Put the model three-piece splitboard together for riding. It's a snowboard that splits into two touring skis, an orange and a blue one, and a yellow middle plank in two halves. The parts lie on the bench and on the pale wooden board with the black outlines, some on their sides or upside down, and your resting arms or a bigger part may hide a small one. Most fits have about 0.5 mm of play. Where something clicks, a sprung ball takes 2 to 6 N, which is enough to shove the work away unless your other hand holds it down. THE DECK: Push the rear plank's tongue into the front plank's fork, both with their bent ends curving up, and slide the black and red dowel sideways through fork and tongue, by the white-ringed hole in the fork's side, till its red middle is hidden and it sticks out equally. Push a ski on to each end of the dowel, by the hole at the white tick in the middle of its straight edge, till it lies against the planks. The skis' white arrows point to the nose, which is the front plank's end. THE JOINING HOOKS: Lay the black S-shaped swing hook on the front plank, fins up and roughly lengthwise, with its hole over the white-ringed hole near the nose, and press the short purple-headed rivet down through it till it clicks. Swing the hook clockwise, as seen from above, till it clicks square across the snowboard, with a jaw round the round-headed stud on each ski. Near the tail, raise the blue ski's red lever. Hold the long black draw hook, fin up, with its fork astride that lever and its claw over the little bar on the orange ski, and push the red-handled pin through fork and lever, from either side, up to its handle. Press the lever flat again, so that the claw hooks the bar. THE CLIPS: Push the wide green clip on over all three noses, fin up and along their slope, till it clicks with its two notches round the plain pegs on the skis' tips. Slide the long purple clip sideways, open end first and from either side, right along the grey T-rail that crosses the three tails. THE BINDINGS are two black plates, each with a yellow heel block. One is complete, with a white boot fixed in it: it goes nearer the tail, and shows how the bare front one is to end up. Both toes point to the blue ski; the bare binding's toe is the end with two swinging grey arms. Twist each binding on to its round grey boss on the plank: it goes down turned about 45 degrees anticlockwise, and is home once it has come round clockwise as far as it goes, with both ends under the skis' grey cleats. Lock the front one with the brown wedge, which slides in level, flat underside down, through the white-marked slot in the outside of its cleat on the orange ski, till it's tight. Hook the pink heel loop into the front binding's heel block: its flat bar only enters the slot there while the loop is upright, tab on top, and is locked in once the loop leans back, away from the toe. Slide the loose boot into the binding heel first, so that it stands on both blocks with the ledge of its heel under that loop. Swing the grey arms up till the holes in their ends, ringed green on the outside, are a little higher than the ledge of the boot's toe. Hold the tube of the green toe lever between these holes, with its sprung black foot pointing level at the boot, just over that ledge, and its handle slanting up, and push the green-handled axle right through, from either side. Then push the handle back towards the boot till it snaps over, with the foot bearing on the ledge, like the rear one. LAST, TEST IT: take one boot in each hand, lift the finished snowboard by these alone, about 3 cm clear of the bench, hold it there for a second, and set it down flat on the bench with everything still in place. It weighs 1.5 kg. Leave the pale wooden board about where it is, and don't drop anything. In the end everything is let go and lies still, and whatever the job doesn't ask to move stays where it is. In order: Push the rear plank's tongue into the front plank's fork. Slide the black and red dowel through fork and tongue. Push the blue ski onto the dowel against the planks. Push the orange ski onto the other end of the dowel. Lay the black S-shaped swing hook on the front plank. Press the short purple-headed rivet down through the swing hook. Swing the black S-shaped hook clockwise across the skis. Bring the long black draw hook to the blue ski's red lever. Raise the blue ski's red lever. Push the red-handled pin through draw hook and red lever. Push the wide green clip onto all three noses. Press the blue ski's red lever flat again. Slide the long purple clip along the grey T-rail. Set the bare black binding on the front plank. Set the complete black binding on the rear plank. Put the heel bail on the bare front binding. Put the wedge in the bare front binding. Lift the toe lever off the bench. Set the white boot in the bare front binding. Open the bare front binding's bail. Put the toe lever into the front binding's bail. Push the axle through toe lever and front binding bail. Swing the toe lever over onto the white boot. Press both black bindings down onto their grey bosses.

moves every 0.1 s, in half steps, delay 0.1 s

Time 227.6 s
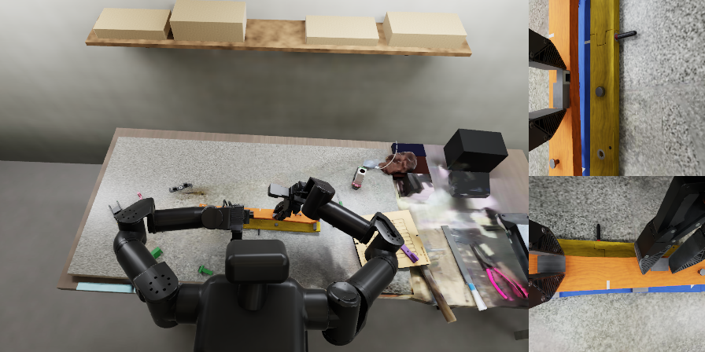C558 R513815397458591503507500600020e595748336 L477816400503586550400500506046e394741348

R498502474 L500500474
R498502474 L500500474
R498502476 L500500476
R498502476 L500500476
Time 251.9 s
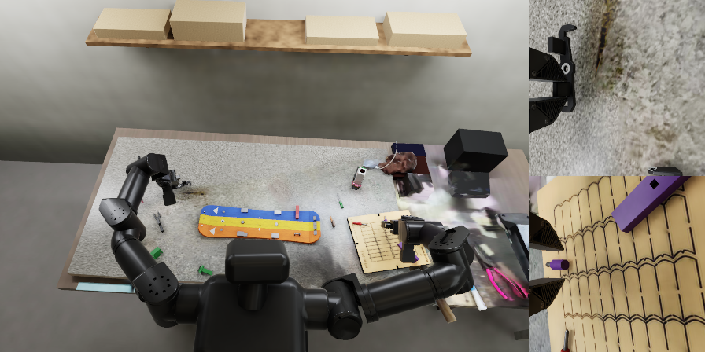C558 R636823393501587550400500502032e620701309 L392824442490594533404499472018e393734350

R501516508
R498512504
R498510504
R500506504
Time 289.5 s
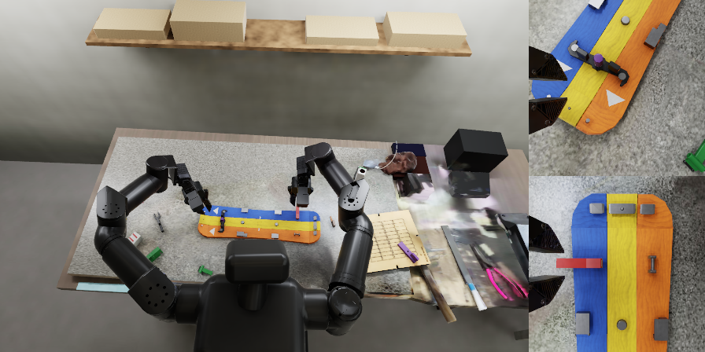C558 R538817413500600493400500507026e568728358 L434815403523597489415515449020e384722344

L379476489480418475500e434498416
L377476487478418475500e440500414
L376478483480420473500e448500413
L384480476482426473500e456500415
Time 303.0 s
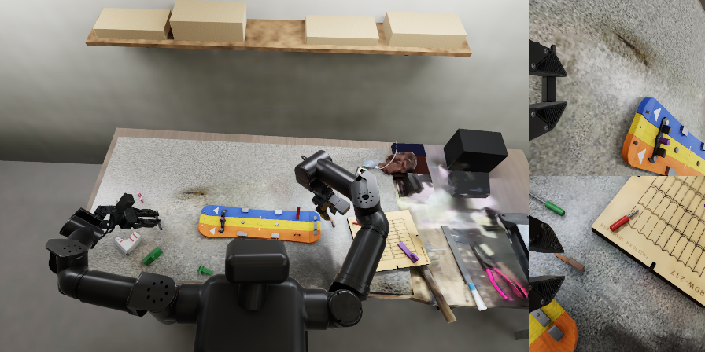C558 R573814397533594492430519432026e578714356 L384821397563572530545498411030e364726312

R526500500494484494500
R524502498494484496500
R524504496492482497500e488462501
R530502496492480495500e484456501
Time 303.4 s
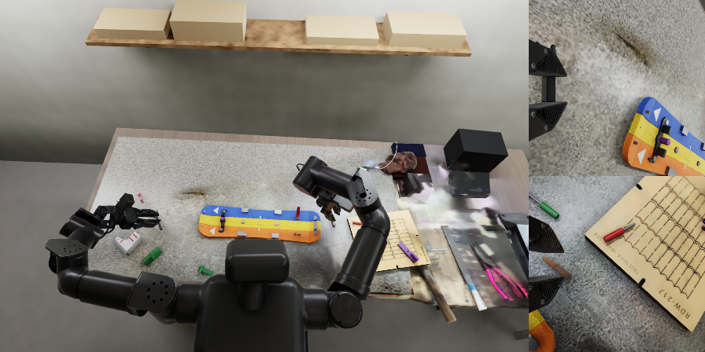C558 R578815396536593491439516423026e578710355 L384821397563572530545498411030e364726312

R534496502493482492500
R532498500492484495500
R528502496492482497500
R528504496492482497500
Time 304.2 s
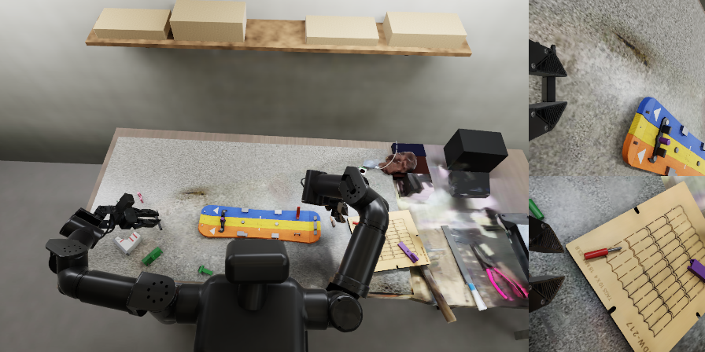C558 R588817396543590491460510409026e575702355 L384821397563572530545498411030e364726312

R520502497494488496500
R516502497494490498500
R512502497496492498500
R512502499496492498500
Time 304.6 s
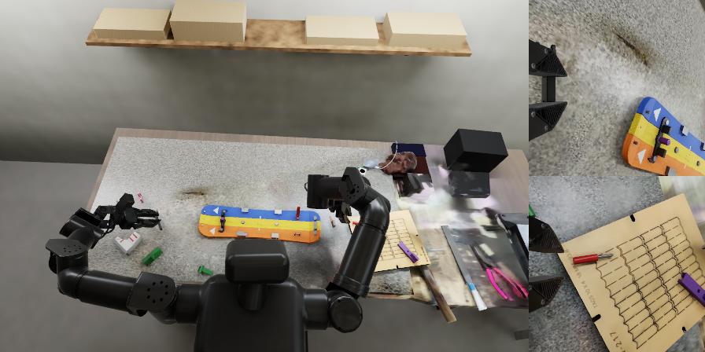C558 R592817395546588491468507405026e575700355 L384821397563572530545498411030e364726312

R512502499496492498500
R512500497496494498500
R510500497496494500500
R508502499496494500500
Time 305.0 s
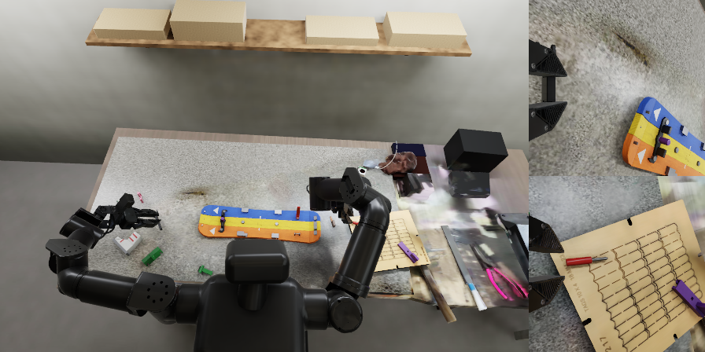C558 R595818395547588491473505404026e575700355 L384821397563572530545498411030e364726312

R508502497498494498500
R508500497
R506500500498496500500
R506500502498496500500
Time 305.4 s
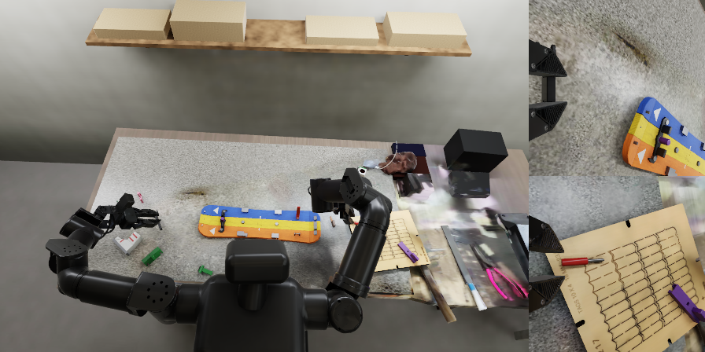C558 R596818395548587492477504403026e576699355 L384821397563572530545498411030e364726312

R506500498498496498500
R506500498
R504502500498496500500
R504500500
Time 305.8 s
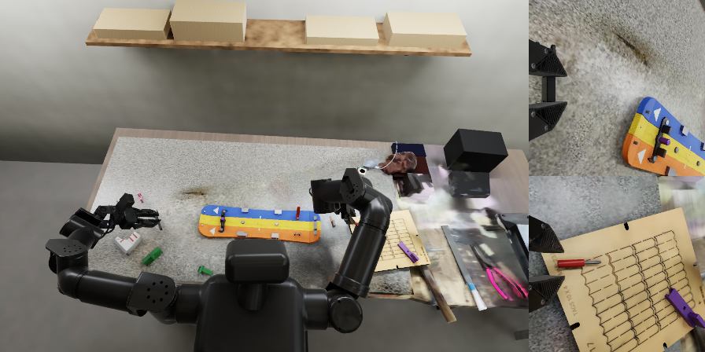C558 R598819395549587492480503402026e576699354 L384821397563572530545498411030e364726312

R504500498498496500500
R504500498
R506500498496498500500
R506500500496498500500
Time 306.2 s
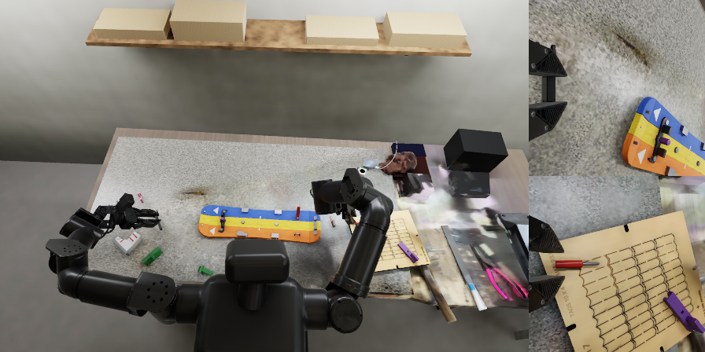C558 R598819395549587492482502402026e576699354 L384821397563572530545498411030e364726312

R506500502498496498500
R504500502e508504497
R502500500e510504497
R500502494
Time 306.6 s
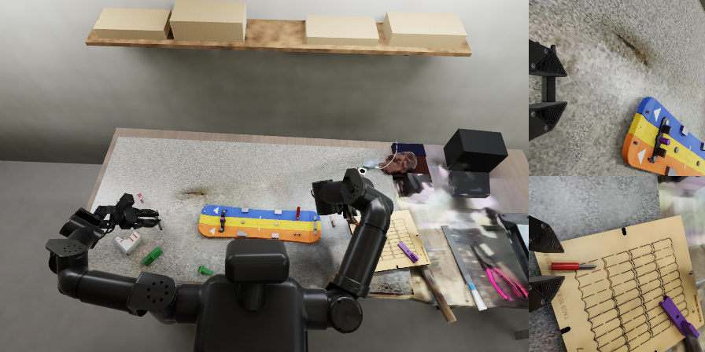C558 R600819395550586492484501401026e576699354 L384821397563572530545498411030e364726312

R500502496
hold
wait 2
R504510498
R508518497500498500500
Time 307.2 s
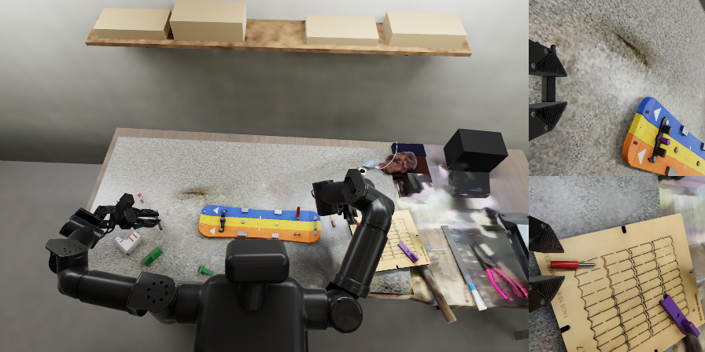C558 R600819395550586492484500401026e577700354 L384821397563572530545498411030e364726312

R510522497
R512522497
R514522497
R516524497
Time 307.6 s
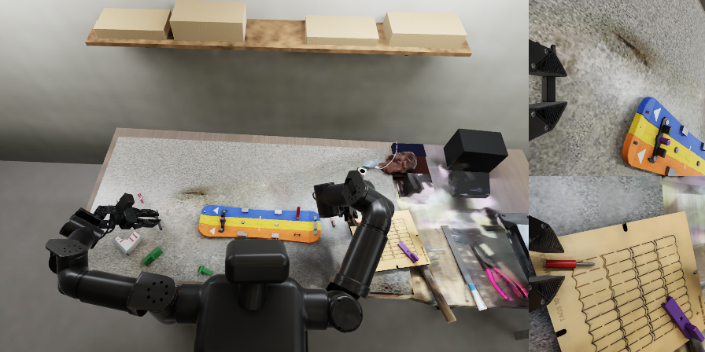C558 R602823394550586493485500401026e578702354 L384821397563572530545498411030e364726312

R512518497
R508510499
R502504502500500500473
R502502500500500500473
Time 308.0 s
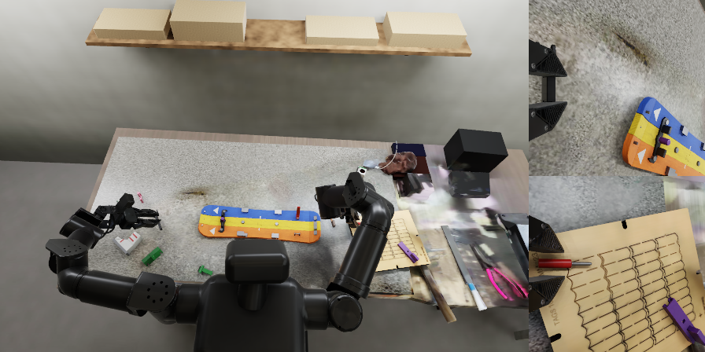C558 R603826394550586492485500401018e579705354 L384821397563572530545498411030e364726312

R500500500500500500482
R500500500500500500490
R500500500500500500490
R500500500500500500490
R500488500
R500476500
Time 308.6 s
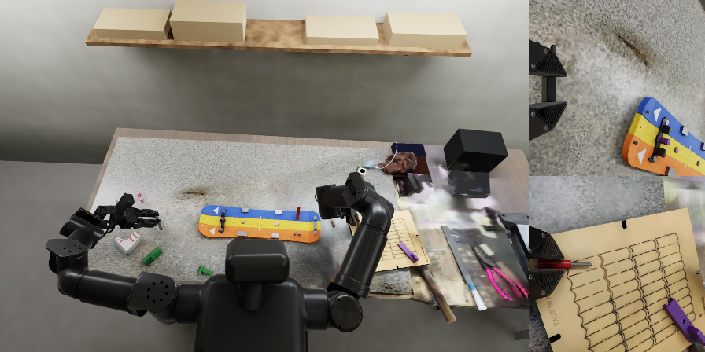C558 R603826394550586492485500401010e579704354 L384821397563572530545498411030e364726312

R500480502
R502478502
R502474498
R502478502
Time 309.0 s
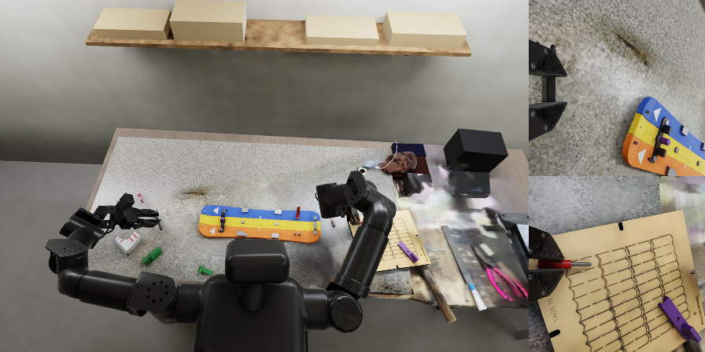C558 R603822394550586492485500401010e579701354 L384821397563572530545498410030e364726312

R502478502
R502472500
R502478502
R502478502
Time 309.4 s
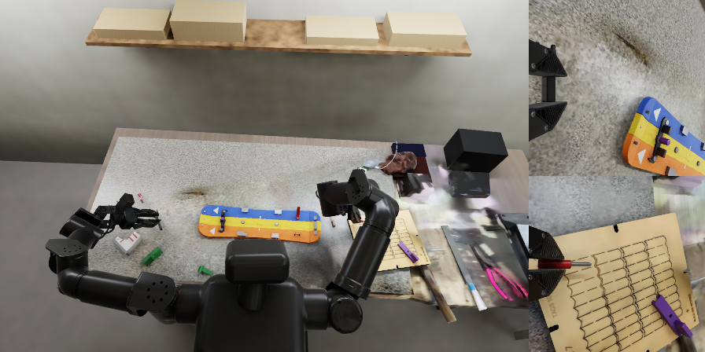C558 R603817394550586493485500401010e579697352 L384821397563572530545498410030e364726312

R502474498
R500478502
R502478502
R502474500
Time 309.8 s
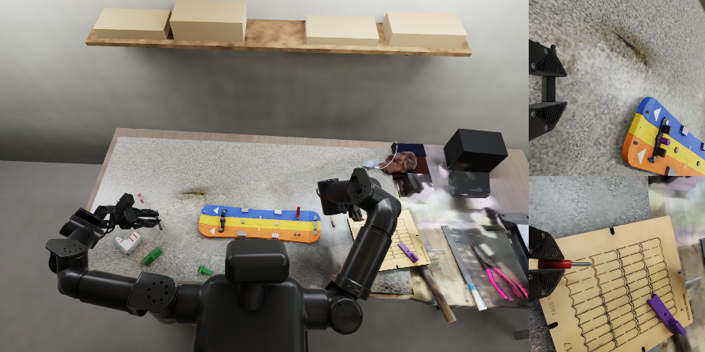C558 R603813394550586492485500401010e580694351 L384821397563572530545498410030e364726312

R502478502
R500490502
hold
hold
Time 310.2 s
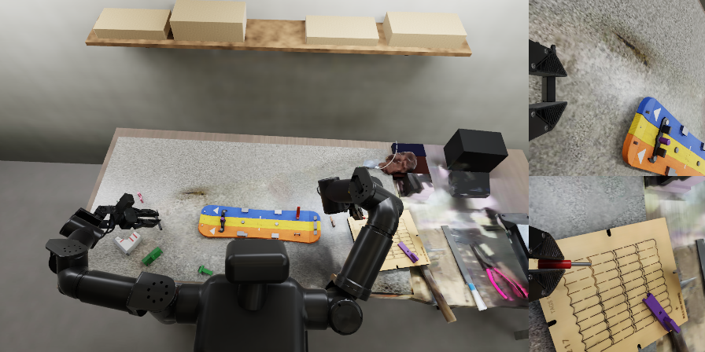C558 R603811394550586493485500401010e580692350 L384821397563572530545498410030e364726312

hold
R500500498500500502490e504498498
R500504496504502506490e513494491
R498510496511506513490e525492484
R494514494515510519490e534488477
R492514497520512523490e542486469
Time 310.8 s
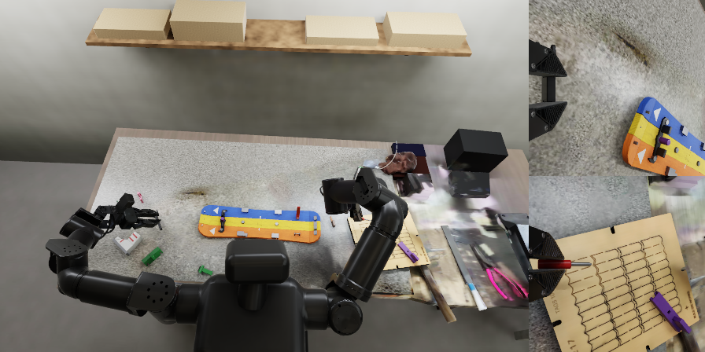C558 R603813393544590496482504402010e584691348 L384821397563572530545498410030e364726312

R484514499526516526490e549488462
R478510502530522528490e555488456
R472504506534524530490e557490450
R471496510536528530490e558494446
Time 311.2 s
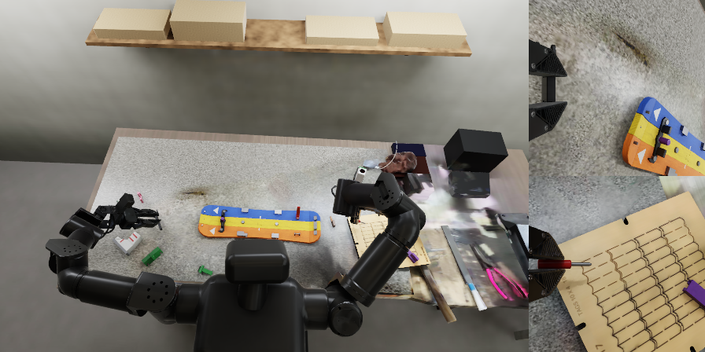C558 R599816394527596510467519407010e593689341 L384821397563572530545498410030e364726312

R471486512536532530490e558498442
R471480518536534528490e554502442
R475474518536536524490e550506444
R479470516534536522490e544510445
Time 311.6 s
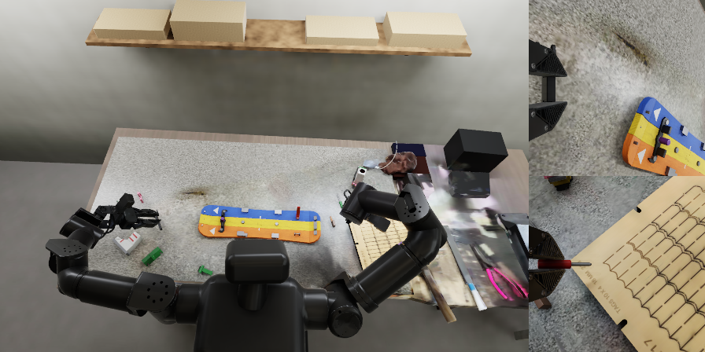C558 R593813396513594531442532425010e604689330 L384821397563572530545498410030e364726312

R485470511527534520490e538512449
R491472509523530516490e533514456
R494474506519526513490e526514464
R496480502513520509490e518510475
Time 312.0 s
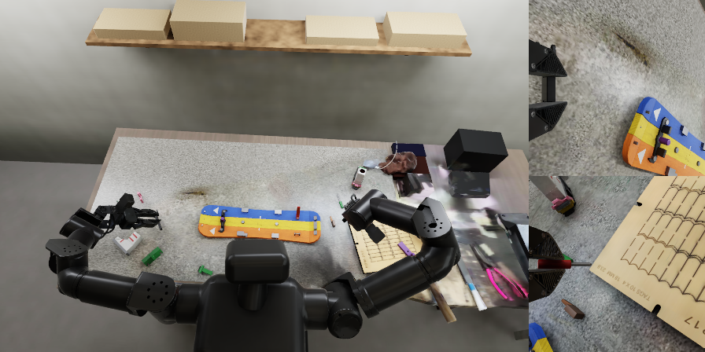C558 R590808399510588545422536448010e612691320 L384821397563572530545498410030e364726312

R498488502506512506490e509506485
R498494502502504502490e504504496
R498498502
R500498502
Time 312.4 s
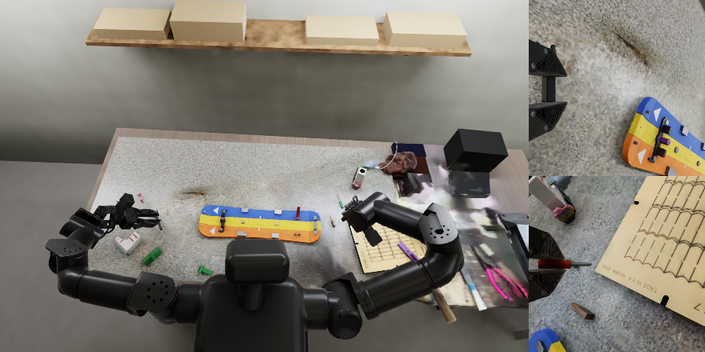C558 R590806399511587548418535455010e614693317 L384821397563572530545498410030e364726312

hold
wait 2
R496500502500502502490e500502500
R488502505502506506490e500504502
R477502510503510510490e500508506
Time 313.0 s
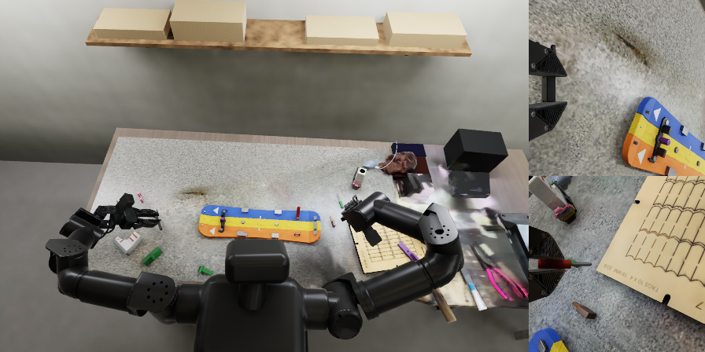C558 R589806399510587549417534456010e614693317 L384821397563572530545498410030e364726312

R463504513501514516490e499510510
R451502522502518522490e497514514
R448502526504524526490e497518514
R444500530504528530490e497520516
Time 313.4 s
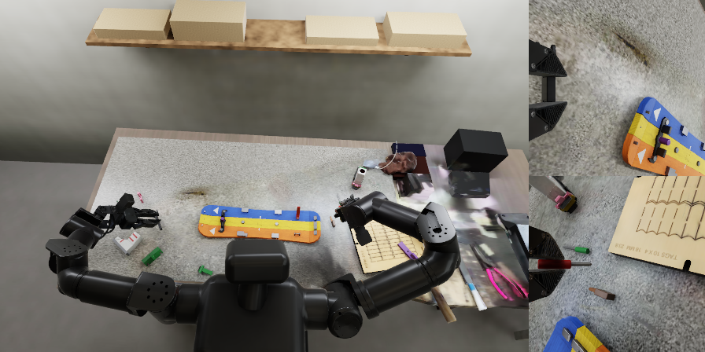C558 R581806402505587549409523467010e614696319 L384821397563572530545498410030e364726312

R442500530500534534490e497524518
R444498536498538534490e497528520
R447498540499542536490e497532520
R453500537497548536490e497534518
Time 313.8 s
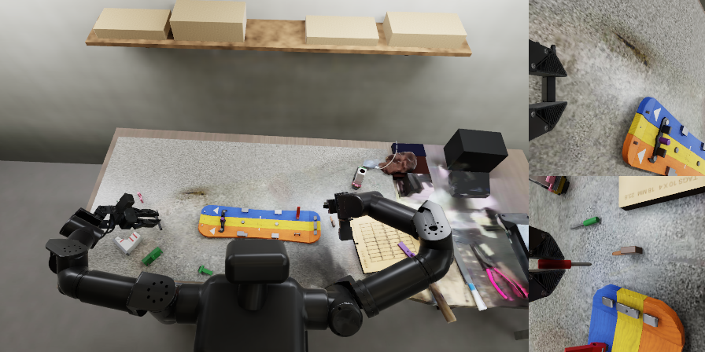C558 R569805408496587549400499492010e613700323 L384821397563572530545498410030e364726312

R462502535493552537490e497534516
R470504532489556537490e497536516
R482510529486558535490e497538514
R487516521482558535490e497540512
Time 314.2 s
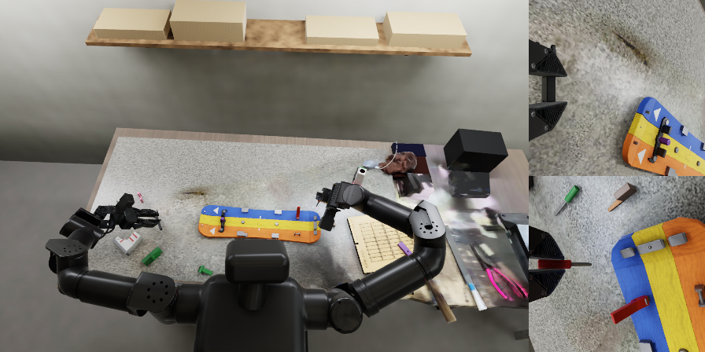C558 R561805415490588546409474532010e613707326 L384821397563572530545498410030e364726312

R493522511476560536490e497540510
R498526502472560534490e497540508
R501532492470558532490e498540506
R501534484468556530490e498538502
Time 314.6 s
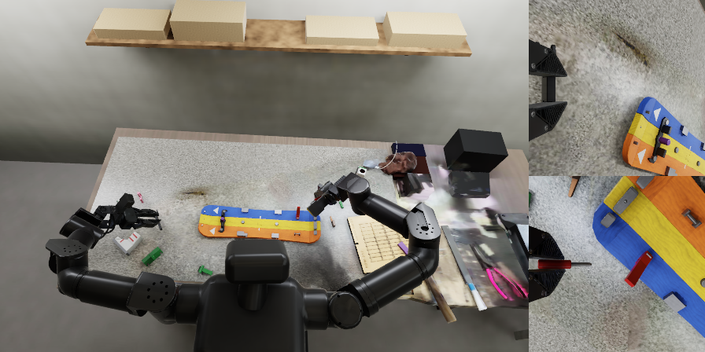C558 R560810416484593533445464575010e612715328 L384821397563572530545498410030e364726312

R500536476466552528490e498538502
R496534470466548526490e498534500
R493532464466544525490e498532498
R489526463468538524490e500528496
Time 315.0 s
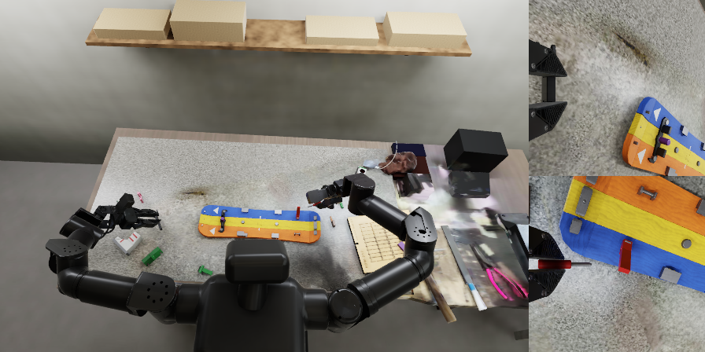C558 R559815411475595519478476594010e612721328 L384821397563572530545498410030e364726312

R487522465471532522490e500526496
R492518469473528518490e500522496
R492512474477522516490e500518498
R493508482485514511490e500512498
